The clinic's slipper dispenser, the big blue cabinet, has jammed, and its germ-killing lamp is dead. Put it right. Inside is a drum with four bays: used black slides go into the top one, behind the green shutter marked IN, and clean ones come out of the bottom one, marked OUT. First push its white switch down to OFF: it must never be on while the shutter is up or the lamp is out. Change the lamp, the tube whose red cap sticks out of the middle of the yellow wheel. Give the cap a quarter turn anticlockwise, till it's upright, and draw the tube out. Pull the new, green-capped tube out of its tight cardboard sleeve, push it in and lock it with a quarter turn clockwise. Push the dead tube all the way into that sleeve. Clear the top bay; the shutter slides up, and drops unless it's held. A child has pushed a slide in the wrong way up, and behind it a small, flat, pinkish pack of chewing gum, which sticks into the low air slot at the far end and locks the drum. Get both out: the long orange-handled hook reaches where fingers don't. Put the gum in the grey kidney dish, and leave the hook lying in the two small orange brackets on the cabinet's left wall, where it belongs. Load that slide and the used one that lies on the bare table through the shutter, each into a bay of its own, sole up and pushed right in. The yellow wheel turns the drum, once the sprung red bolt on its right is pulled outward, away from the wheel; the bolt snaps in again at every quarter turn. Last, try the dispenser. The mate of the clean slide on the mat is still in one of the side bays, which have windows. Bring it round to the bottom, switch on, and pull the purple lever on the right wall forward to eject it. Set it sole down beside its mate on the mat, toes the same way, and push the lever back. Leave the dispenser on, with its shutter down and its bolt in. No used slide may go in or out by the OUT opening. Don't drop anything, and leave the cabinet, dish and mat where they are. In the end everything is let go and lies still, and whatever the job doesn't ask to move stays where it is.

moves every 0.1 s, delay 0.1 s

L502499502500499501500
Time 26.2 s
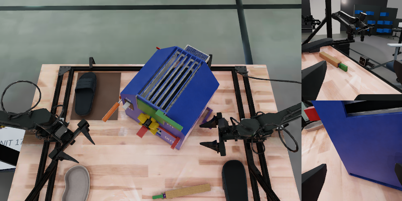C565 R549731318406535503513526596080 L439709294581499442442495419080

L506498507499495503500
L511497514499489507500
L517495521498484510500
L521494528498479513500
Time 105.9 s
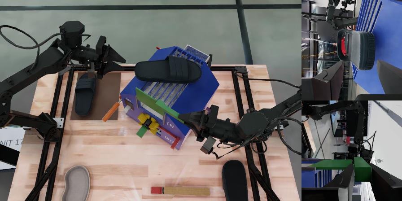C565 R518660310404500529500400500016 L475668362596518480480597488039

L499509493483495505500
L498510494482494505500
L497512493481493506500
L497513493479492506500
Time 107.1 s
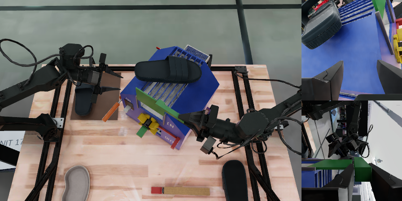C565 R518660310404500529500400500016 L470685353594532494480541411039

L492519492475487505500
L492519492475487505500
L491519493475486504500
L491519493475486504500
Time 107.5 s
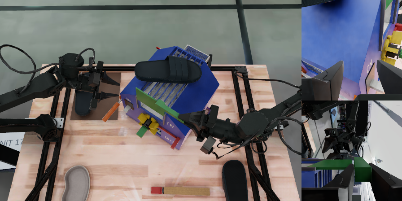C565 R518660310404500529500400500016 L466693350592538500497507400039

L491520494476486504500
L490519495477486503500
L490519495477485503500
L490519495478485502500
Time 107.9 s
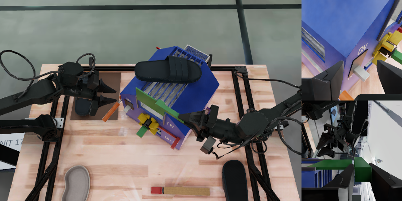C565 R518660310404500529500400500016 L462701347590544505517475405039

L490518495480486502500
L490517497481486502500
L491516497482486501500
L491516497483486501500
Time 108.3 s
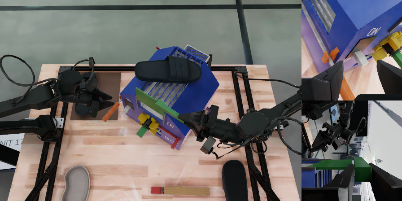C565 R518660310404500529500400500016 L458708346586549510537452420039

L491515498484487500500
L492513498485488500500
L493512498487489500500
L493510498488490500500
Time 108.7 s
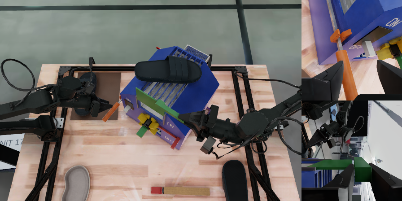C565 R518660310404500529500400500016 L455714345584553515550438439039

L493510499489491500500
L495509499491492499500
L496508499493493500500
L496506500494495500500
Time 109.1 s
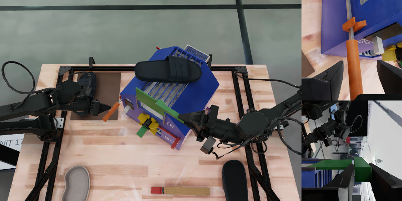C565 R518660310404500529500400500016 L453717344582555518556431454039

L497503500496497499500
L498502501498498500500
L500500500
hold
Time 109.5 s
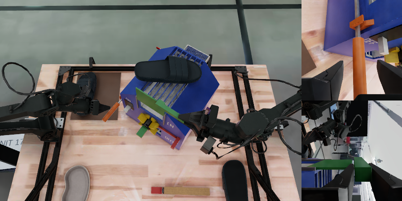C565 R518660310404500529500400500016 L452718344581556518558430458039

hold
hold
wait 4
L505503501
L509508501
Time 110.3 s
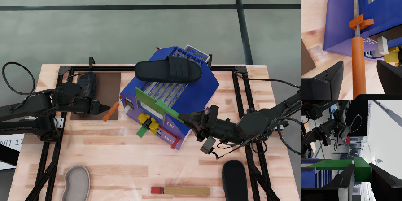C565 R518660310404500529500400500016 L453719344581556518558430458039

L512509501
L512509501
L512509502
L510508501
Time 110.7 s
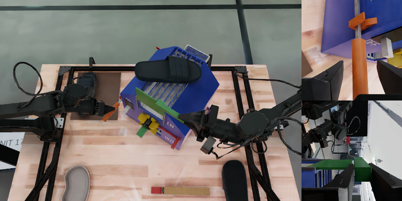C565 R518660310404500529500400500016 L457722345581556518558430458039

L505504500500500500468
L501502500500500500468
L499501500500499500479
L500501499500500500490
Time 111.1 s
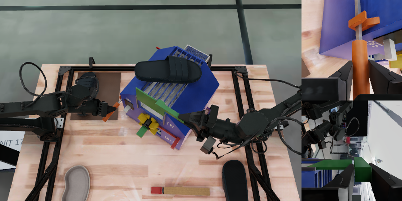C565 R518660310404500529500400500016 L459723345581555519558430458018

L500501500500500500490
L500500500500500500490
L500491500
L499481500
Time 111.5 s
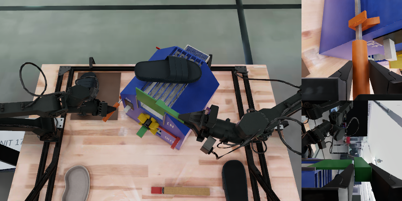C565 R518660310404500529500400500016 L459723345581556519558430458018

L496470499500500499490
L494464498501499498490
L487457491503494493490
L481452485505491488490
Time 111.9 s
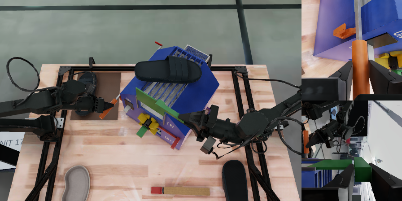C565 R518660310404500529500400500016 L456709343582552521556429458018

L478451484506489486490
L478451483505490486490
L479454479503495488490
L480458476501499491490
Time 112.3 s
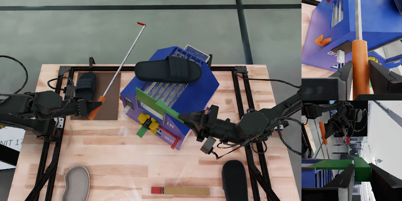C565 R518660310404500529500400500016 L448689336587534536548422459018

L481461469497506493490
L481464466495510495490
L481467462492514497490
L482469459491517499490
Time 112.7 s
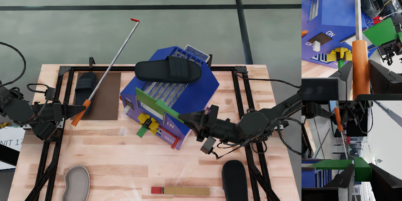C565 R518660310404500529500400500016 L440674322594528521535416459018

L483469458492517499490
L483469458492518499490
L482469458492518498490
L482468459491517499490
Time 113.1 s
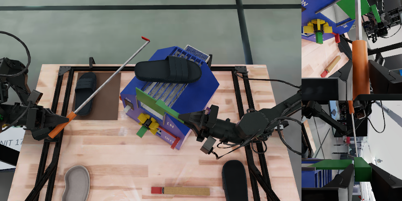C565 R518660310404500529500400500016 L433661306596529494524411462018

L482469458492517499490
L483468459491517499490
L482468458492518498490
L482467458492518498490
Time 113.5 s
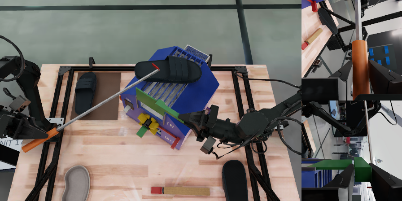C565 R518660310404500529500400500016 L426648289592525468514406469018

L482468459492517498490
L482468458492517499490
L489481475495511499490
L496493492498504500490
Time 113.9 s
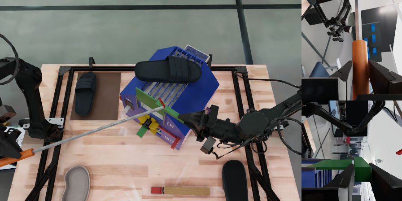C565 R518660310404500529500400500016 L419637273582519446506403475018

hold
hold
hold
hold
